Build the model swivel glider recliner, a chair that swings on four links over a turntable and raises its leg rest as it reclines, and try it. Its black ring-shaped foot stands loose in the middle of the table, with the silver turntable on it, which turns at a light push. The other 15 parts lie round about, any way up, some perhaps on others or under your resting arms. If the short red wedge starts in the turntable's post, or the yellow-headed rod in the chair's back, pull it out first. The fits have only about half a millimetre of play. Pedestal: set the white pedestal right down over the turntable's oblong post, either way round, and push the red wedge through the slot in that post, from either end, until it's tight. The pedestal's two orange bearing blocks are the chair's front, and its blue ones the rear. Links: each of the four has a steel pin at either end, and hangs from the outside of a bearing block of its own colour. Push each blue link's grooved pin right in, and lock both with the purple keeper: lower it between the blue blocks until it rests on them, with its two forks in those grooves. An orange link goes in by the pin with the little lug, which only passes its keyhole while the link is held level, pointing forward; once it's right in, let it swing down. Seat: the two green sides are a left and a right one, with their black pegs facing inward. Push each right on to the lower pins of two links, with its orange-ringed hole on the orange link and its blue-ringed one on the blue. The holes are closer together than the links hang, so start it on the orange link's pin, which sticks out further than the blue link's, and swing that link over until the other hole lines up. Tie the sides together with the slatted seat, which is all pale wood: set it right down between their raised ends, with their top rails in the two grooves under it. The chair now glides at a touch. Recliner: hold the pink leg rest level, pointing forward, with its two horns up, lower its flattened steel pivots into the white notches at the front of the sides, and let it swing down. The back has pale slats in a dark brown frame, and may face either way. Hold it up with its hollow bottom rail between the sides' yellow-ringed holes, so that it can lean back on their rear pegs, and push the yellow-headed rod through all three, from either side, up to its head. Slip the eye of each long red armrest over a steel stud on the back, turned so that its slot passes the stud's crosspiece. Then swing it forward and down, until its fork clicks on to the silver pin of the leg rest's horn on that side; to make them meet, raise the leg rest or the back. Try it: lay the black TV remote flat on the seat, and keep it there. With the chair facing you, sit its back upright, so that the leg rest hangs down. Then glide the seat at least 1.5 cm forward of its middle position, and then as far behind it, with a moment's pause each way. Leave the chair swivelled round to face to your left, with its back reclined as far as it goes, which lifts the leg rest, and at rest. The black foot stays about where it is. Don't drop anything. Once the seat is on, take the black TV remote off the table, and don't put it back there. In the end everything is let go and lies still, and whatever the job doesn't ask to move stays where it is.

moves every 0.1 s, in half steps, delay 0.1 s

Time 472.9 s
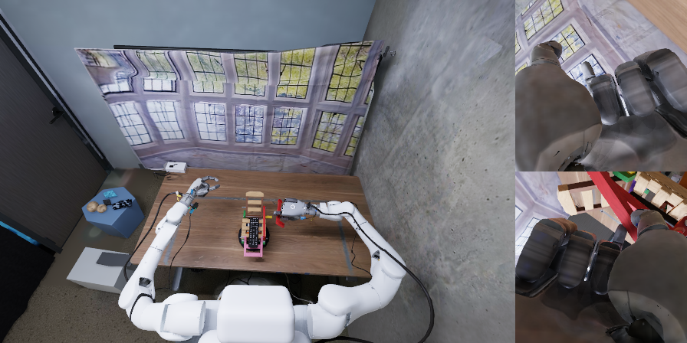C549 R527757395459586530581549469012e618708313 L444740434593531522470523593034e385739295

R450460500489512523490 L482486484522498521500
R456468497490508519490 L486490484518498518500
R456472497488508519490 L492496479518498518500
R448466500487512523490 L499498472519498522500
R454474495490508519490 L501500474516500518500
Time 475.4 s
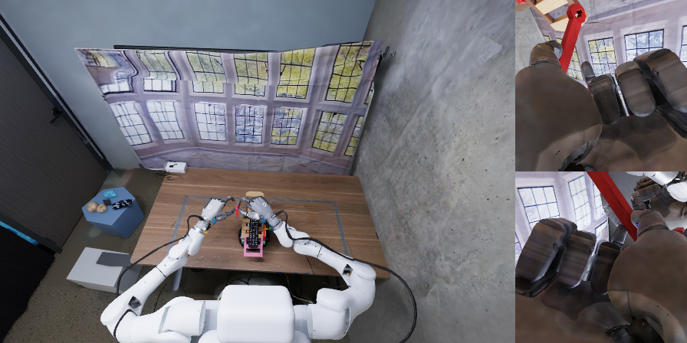C549 R476736396413542528507565424012e604736314 L468747405551563558493435576034e379733279

L509510511
L507510513
L507512513
L507510511
L503506506
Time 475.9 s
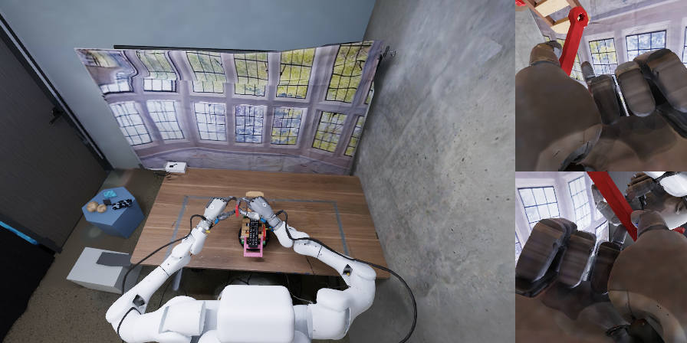C549 R476736396413542528507565424012e604736314 L470749407551563559493435576034e381736281

L502502502
L500502502
hold
hold
L500504500
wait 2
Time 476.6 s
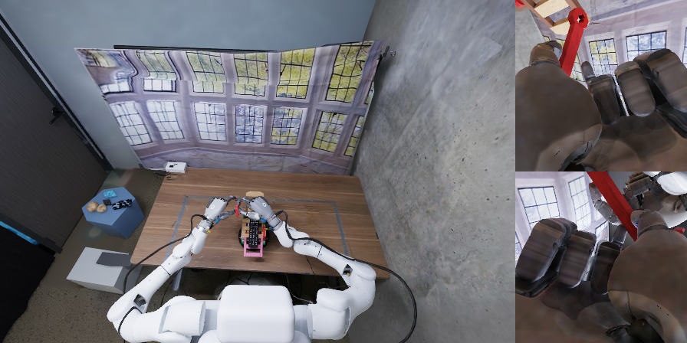C549 R476736396413542528507565424012e604736314 L471750407551563559493435576034e382738282

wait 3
L505508509500498500500
L510514515
L512514518502496498500
L508508515
L507506511
L505504511
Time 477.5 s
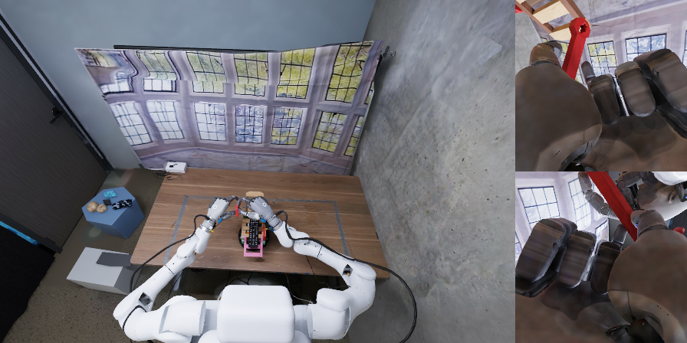C549 R476736396413542528507565424012e604736314 L473753410550562560492434575034e385741283

L507506509
L507508509
L507506509
L503502506
hold
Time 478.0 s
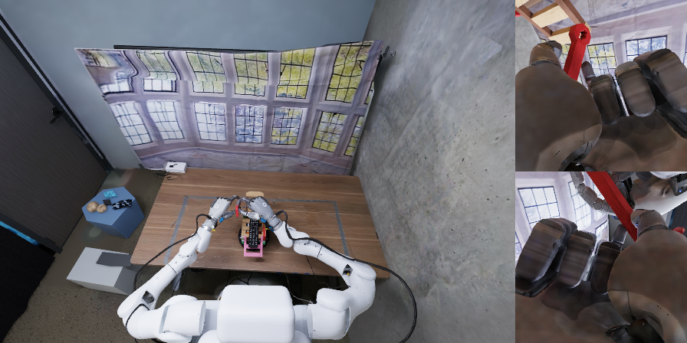C549 R476736396413542528507565424012e604736314 L474755412550562560491434575033e386743285

L500500502500498500467
L500500500500498500467
L500500500500500500490
L500498500500500500490
L500498498500500500490
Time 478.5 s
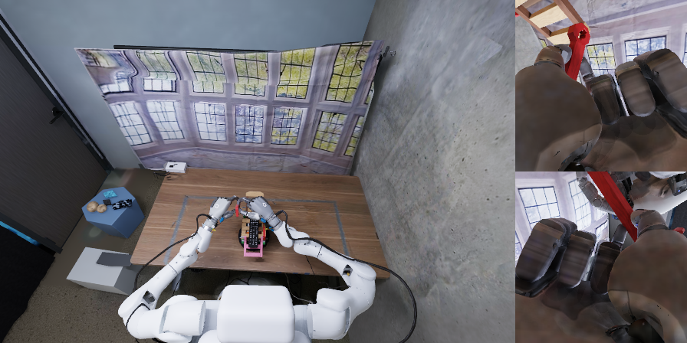C549 R476736396413542528507565424012e604736314 L474755412550562561491434575013e387743285

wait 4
R500500500500500500517
R500500500500500500517
R500500500500500500515
hold
hold
hold
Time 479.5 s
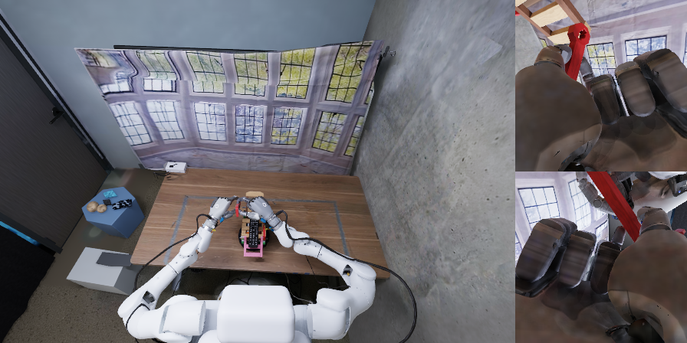C549 R476736396413542528507565424025e606735313 L474755412550562561491434575013e386743285

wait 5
R525490493 L487526507490504503490
R548478486 L476554513479506504490
R544476487 L472546517481504504490
R545474495492500499511 L476546515481506504490
R556470501482500498511 L476556515477510503490
R550472504488502497506 L476548517483506504490
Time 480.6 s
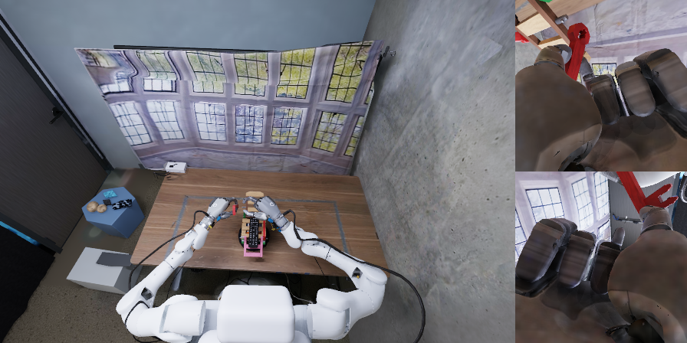C549 R488732394414544525507559419034e612729309 L469768414552573544498449586013e386741288

R532474518483502494500 L507518513494502501490
R524484531468500494500 L542504503
R529484544465502492500 L538500499
R529490544465504492500 L520496498
R527498544465504492500 L504496502
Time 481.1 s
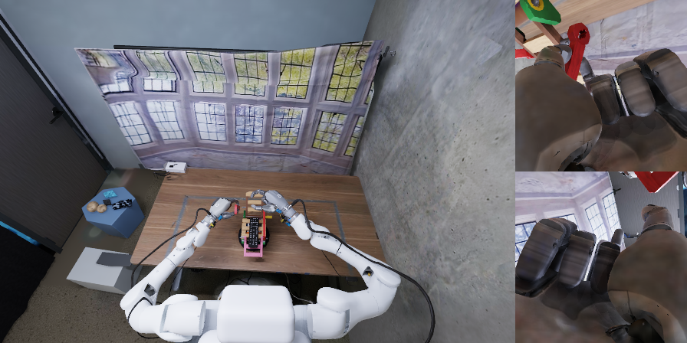C549 R495730401416553514508537407034e617720307 L472771416552575542499452588013e387742291

R529506544465502490500
R531510548465502490500
R530510550465504492500e489496525
R528514550465504492500e484500530
R528516550464504494500
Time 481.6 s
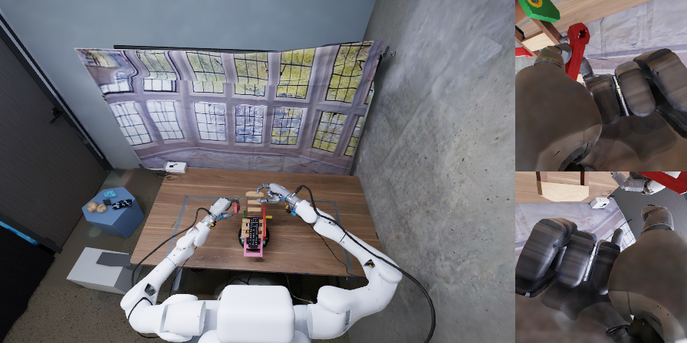C549 R502735410421561495508503400034e616715312 L472771416552575542499452588013e387742291

R530520550464504494500
R528520550464504494500
R528524550463504492500
R528528550461504491500
R528534552463504492500
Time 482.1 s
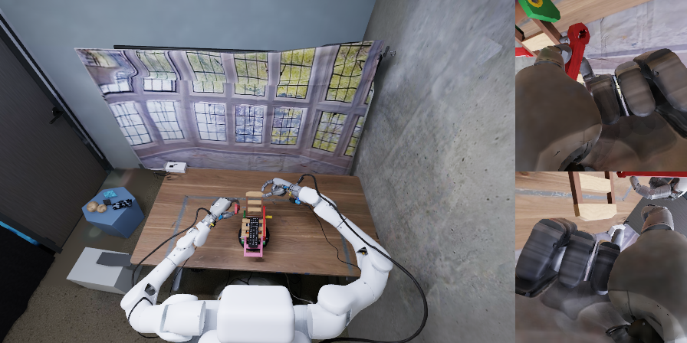C549 R509743422426561474505465406034e609713324 L473771416552575542499452588013e387742291

R528542552463504492500
R525550545465504492500
R523546541468504494500
R518540532474504495500
R512522522486504496500
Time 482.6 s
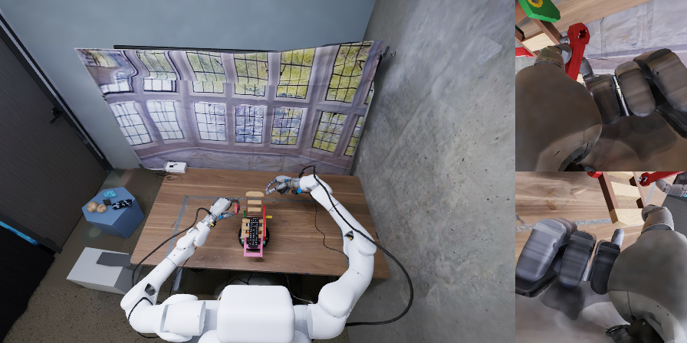C549 R515755431428555458500440420034e598710336 L473771416552575542499452588013e387742291

R497518508492502497500
R490522499494500499500
R486526496494500499500
R490524497494500499500
R490520497494500497500
